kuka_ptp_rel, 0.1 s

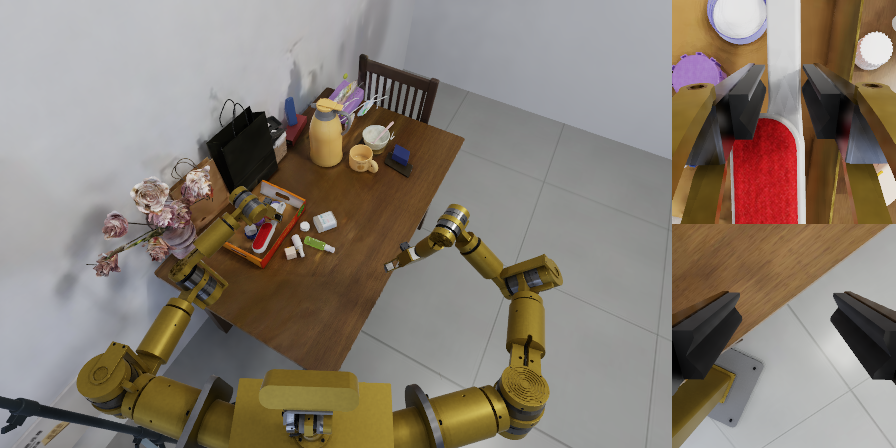R joints -19 53 46 -94 65 109 34, 496 -245 135, 25 18 -95, 42 -91 -6, 64. L joints 8 87 -34 -36 -46 80 -25, 714 218 92, 40 -13 -91, -29 -96 0, 27. Camera -124 -40 1334, 55 1 -83, 3 -100 1

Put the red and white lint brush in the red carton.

R: GRIP(64.3)
L: PTP_REL {A1 0.63, A2 -0.16, A3 0.04, A4 -0.20, A5 0.21, A6 -0.48, A7 -0.06}
L: GRIP(11.5)
